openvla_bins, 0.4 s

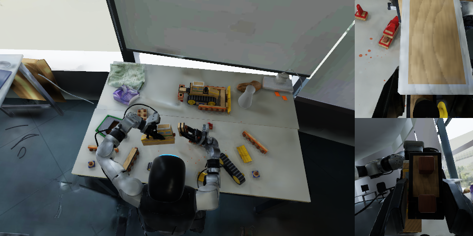R 24 55 1029, -84 -44 -33, 8 -70 71, 31. L -66 83 1043, 83 43 35, -6 69 -72, 31. Camera 1107, 0 -51 -86

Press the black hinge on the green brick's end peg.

120 133 125 128 128 128 0 128 128 128 128 128 128 0
